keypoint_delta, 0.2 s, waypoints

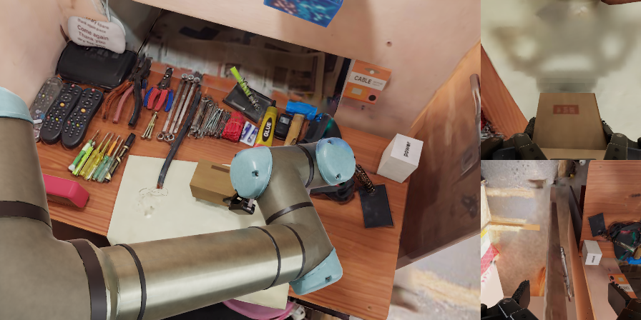R 429 475 111, 13 87 47, -96 -1 29, 87. L -17 842 315, -54 82 16, -29 -1 -96, 68. Camera 909, 0 91 41, 100 0 0

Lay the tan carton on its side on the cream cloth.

L501503499510499540486497464
